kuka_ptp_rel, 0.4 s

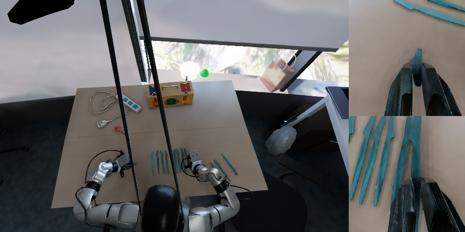R joints -31 -55 21 -23 99 59 -35, 275 -108 42, 49 36 -79, 40 -90 -17, 9. L joints 4 87 -9 -4 -51 7 -51, 231 216 46, 34 -63 -70, -85 -52 6, 10. Camera 42 -28 1021, 47 3 -88, 9 -100 1

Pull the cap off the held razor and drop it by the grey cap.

R: PTP_REL {A1 4.56, A2 8.01, A3 0.52, A4 2.34, A5 -9.55, A6 -3.89, A7 -0.55}
R: GRIP(0.0)
L: PTP_REL {A1 2.05, A2 -6.53, A3 4.42, A4 14.96, A5 0.63, A6 2.75, A7 2.11}
L: GRIP(0.0)
